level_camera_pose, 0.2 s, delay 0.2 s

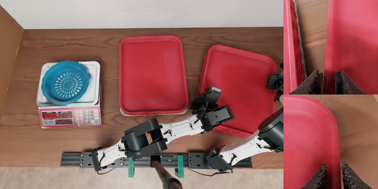R 639 818 352, 31 67 67, 95 -16 -28, 15. L 266 806 259, 14 55 82, 94 17 -28, 13. Camera 916, -2 95 31, 100 2 0
R660705338531567567595484472015 L567701315514555582594517472013

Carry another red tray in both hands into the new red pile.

R660706339531566569595484473000 L567707315512553584595518474000
